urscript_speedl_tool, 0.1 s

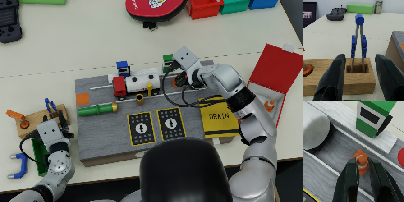R 84 735 468, -44 77 46, 71 -1 70, 14. L -284 753 349, -34 14 93, 94 -1 34, 36. Camera 849, 0 88 47, 100 0 0

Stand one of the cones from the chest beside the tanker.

speedl(in_tool([0.003, -0.004, -0.002, 0.00, 0.00, 0.00]), a=5) # right
rq_move(252) # right
speedl(in_tool([0.000, 0.000, 0.000, 0.00, 0.00, 0.00]), a=5) # left
rq_move(142) # left
